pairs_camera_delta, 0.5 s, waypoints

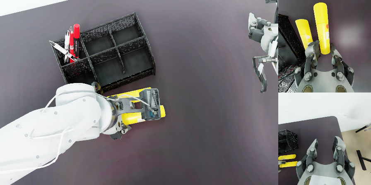R 267 -163 783, -9 -62 78, 99 -10 4, 51. L -34 67 917, 34 11 94, 12 98 -16, 33. Camera 914, 0 -29 -96

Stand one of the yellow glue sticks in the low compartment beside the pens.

R: grip=-1 | L: position x=-52 y=-74 z=-113 rotation rx=+13.2 ry=-17.8 rz=+22.1 grip=-33
